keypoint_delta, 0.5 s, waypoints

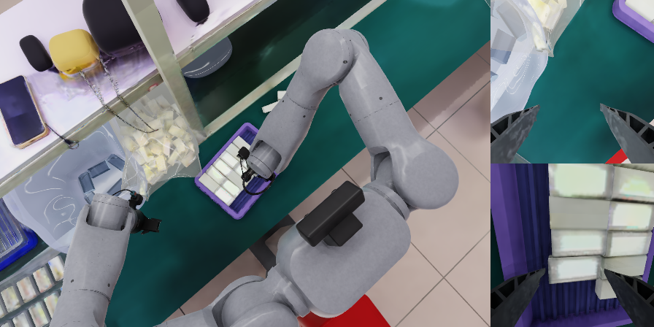R 27 1052 244, -15 98 14, -75 -21 63, 77. L -306 957 41, 0 100 0, 98 0 -19, 81. Camera 1089, 0 97 23, 100 0 0

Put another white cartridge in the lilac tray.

R494491504503501499495498506 L500500500505500499496500501
